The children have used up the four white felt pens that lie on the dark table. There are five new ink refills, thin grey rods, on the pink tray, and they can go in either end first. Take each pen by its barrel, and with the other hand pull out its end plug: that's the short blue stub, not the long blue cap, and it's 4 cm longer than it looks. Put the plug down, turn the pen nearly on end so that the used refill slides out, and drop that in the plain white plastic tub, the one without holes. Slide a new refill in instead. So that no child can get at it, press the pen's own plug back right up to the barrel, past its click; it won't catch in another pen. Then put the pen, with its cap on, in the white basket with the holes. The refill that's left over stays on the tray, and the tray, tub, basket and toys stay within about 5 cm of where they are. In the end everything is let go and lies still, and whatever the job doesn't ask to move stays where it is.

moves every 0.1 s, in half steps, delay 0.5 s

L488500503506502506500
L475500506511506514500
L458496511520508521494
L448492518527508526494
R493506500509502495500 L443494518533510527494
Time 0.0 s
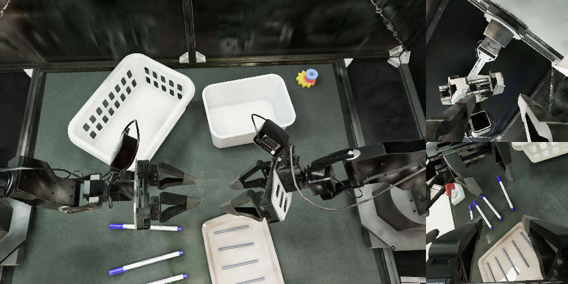C567 R503649289415553497531555578051 L491648294599509509488555583051

R485514498517502490500 L442494516534510529500
R473516490528502485493 L443496518535508528495
R464514487535500481493 L443498518535508528500
R462514488537500476492 L445498517536508525495
R461514489535500472500 L448498518536508525500
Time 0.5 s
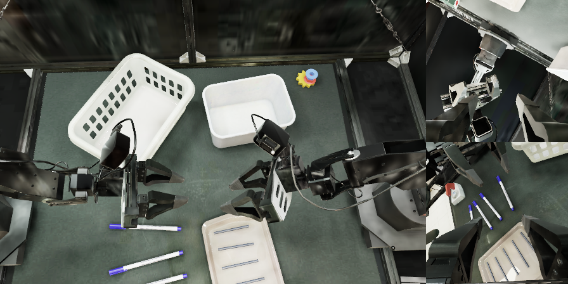C567 R503650290416555498533553578051 L482649295597524505485541590045

R462516488530502468494 L449498517536506525495
R462516488526502466500 L450498518533510524500
R475504489514502480500 L469498514518506515500
R485492490503500493500 L486498511506500506500
R490486495 L497500507
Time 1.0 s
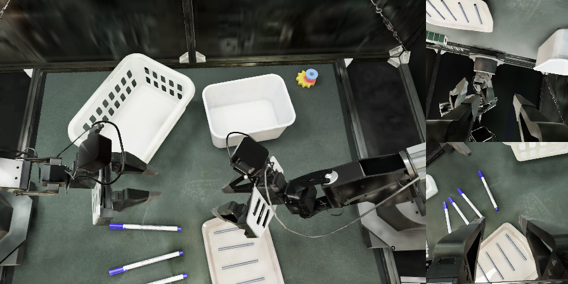C567 R497657289428568515542526587041 L470649298590542507487511598038

R490484495 L501498506
R491484496 L501496506
R491482496 L501498506
R493486497 L502498503
R496488498 L502498503
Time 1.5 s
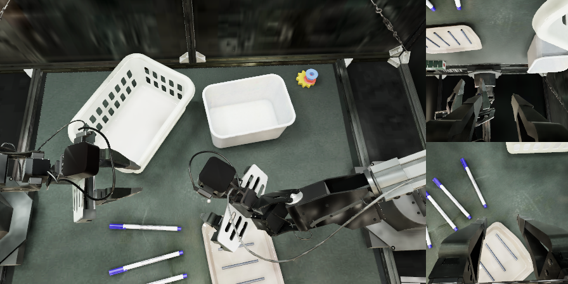C567 R494661288440577523546509588038 L463649299586551509491497600035

R499492498 L503496501
R499494498 L503496501
R499494498 L503496501
R499494498 L503496501
R500496500 L503496501
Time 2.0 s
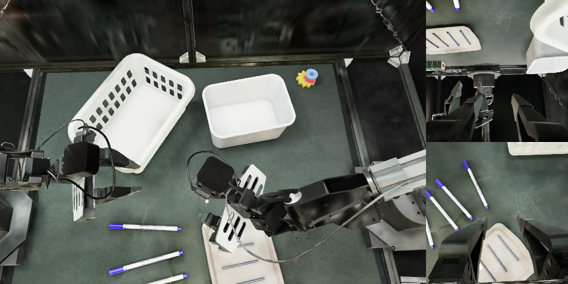C567 R493659288439576523545510589038 L463649300586551510490497599035

R500496500 L503496501
hold
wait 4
R495504499500496493500 L481502507503500510500
R490510495498492485500 L464502514508498516500
R482522497496488474500 L450500521518500522495
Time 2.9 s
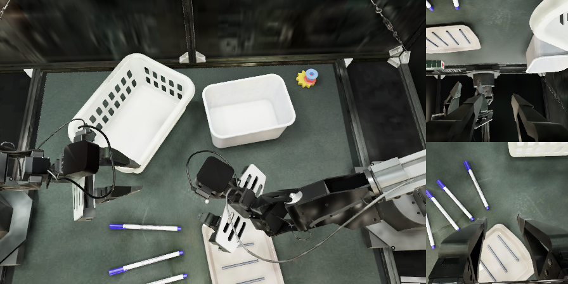C567 R493659288439576523545510589038 L463648300586550510490497599035

R478534499495486465500 L446498523526502524495
R476540503493486462494 L450498521532506525495
R475540501492486460494 L456498517533510524500
R474538499492486460495 L463498513534512522500
R476538498492486460500 L467498511536512521500
R477538497492486460500 L468498510537514519500
R476538498492484460500 L470500509536514518500
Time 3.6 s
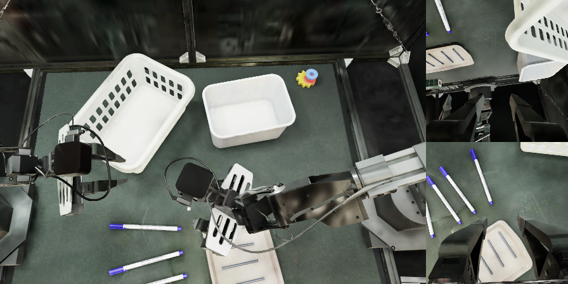C567 R489660285450585515533503594036 L453649305577562518493480598030

R477536497492484460500 L468502510536512518500
R476534498493484462500 L466506509539512518500
R477532497493484462500 L466510506539512518500
R477532497495482461500 L466512509539512518500
R481528500495486465500 L467510511538512517500
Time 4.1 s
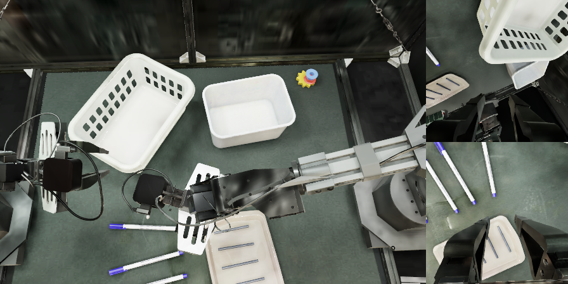C567 R483666284475597506518499598031 L446647308569566529506454589029

R485522502495488473500 L465512512538510517500
R491514505494464483500 L467510511539510514500
R499510505492438491500 L467510511540510513500
R500506507491416496500 L467508511542512512500
R500506504489402497500 L466508513541510510500
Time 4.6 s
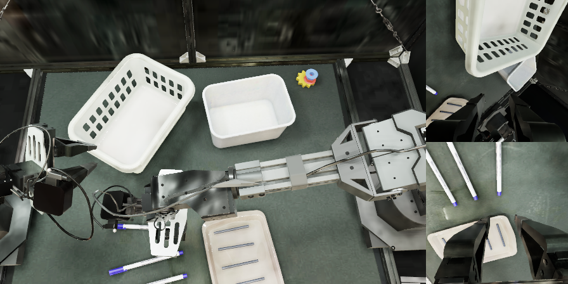C567 R478672282501600502503498600031 L440646311565564542521432570029

R501506502489396497500 L469508511536508509500
R502504503489396497500 L474508511529506506500
R501504502489394497500 L483508506518504503500
R503504501489394497500 L490510503508500502500
R503504498489394497500 L494510501
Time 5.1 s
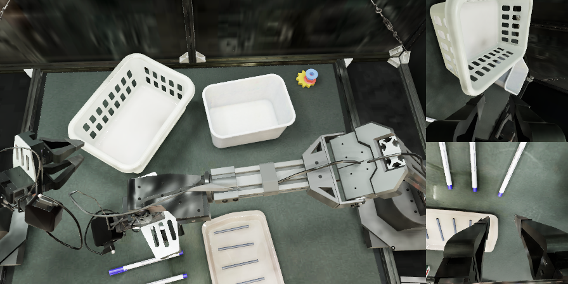C567 R476673282508600501451503587031 L433646314563554555533417545029

R504504495489394497500 L496510500
R506506494489392497500 L496510500
R509504495489392497500 L496510500
R509498495489394497500 L497508499
R509492495490394499500 L497508499
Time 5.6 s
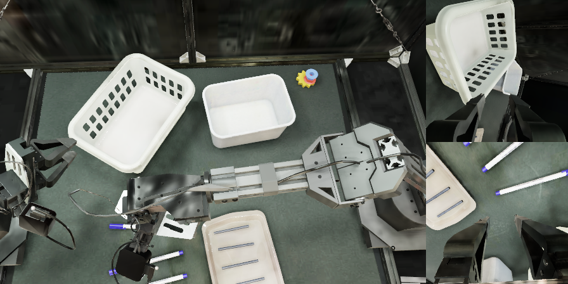C567 R476673283508600501402508518031 L431646315564548559535412533029

R509488495490404499500 L500504500
R507484496488412500500
R495500496491432501500
R485516498493448500500
R477526497495460499500
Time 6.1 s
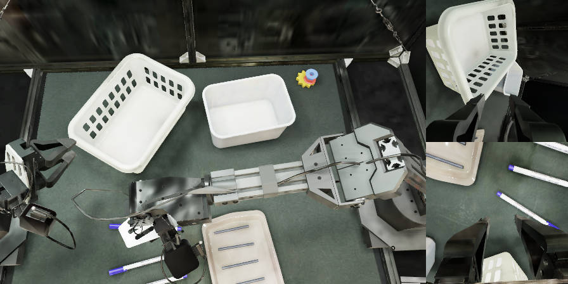C567 R476676283509600501424508435031 L430647315564549560536413533029

R478536499496468498500
R485536502495474496500
R492526502497484495500
R494522501498486497500
R495520503498488497500
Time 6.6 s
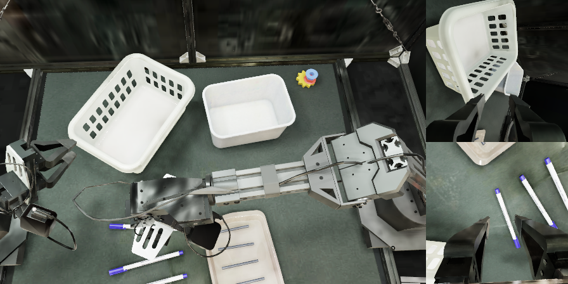C567 R473676282507600501469503405031 L430647315564549560536413533029

R495522503498486497500
R493522504498488497500
R493522504498488497500
R496520505498488497500
R499516505498492497500
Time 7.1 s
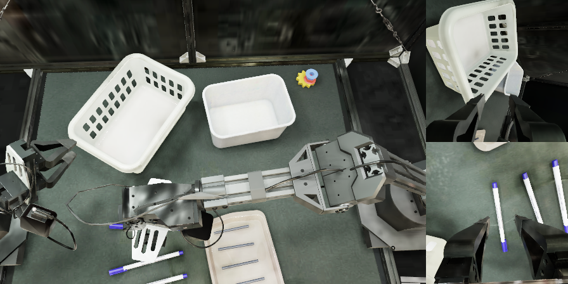C567 R469681282507600501485502401031 L430647315564549560536413533029

R501510506
R504508507
R506508506
R506508506
R507508508
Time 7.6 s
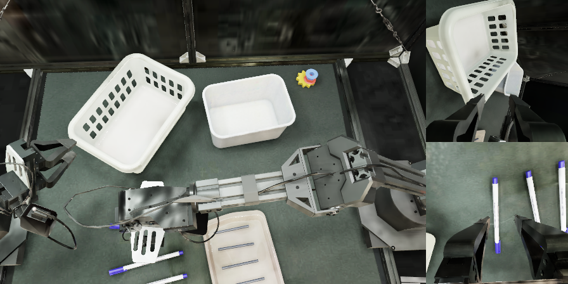C567 R467684281507600501496501400031 L430647315564549560536413533029

R507508508
R504504507
R504506502
R503504498
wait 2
R503506501
